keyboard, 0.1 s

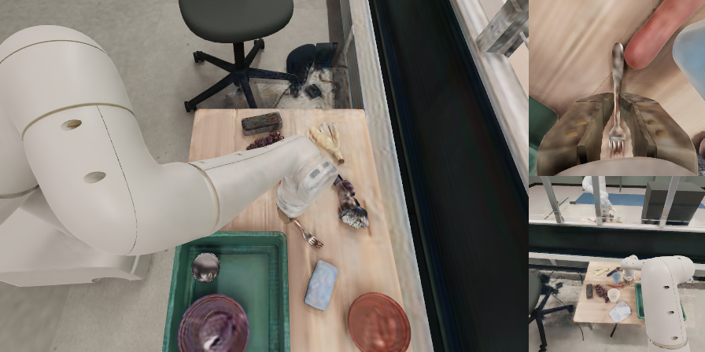R 82 760 268, 0 100 0, 75 0 66, 38. Camera 792, 1 89 45, 100 -1 0

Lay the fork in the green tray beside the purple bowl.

> a1 f5
